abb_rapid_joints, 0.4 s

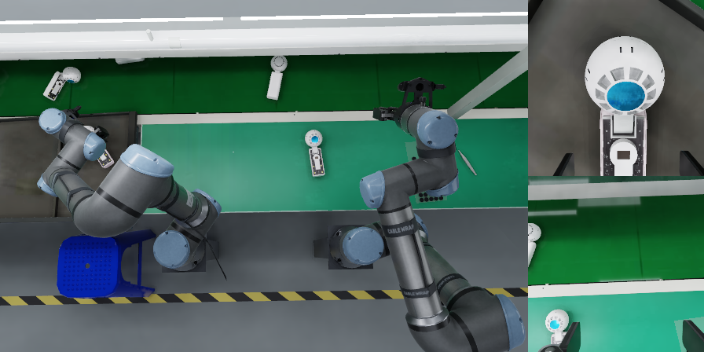R joints -72 -54 -112 -78 81 17, 377 -372 411, 47 -2 -88, -3 -100 1, 88. L joints -34 -102 -119 -50 90 20, 382 633 55, 0 0 -100, 58 -82 0, 88. Camera -17 6 1494, 19 0 -98, -2 -100 0
T_ROB_R: MoveAbsJ [-72.4,-54.2,-111.7,-77.6,80.7,16.7], vmax, fine, tool0;
T_ROB_R: g_MoveTo 87.6;
T_ROB_L: MoveAbsJ [-34.1,-102.2,-118.7,-49.6,90.1,20.4], vmax, fine, tool0;
T_ROB_L: g_MoveTo 87.6;

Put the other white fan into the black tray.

T_ROB_L: MoveAbsJ [-34.0,-100.1,-117.2,-52.9,90.1,20.5], vmax, fine, tool0;
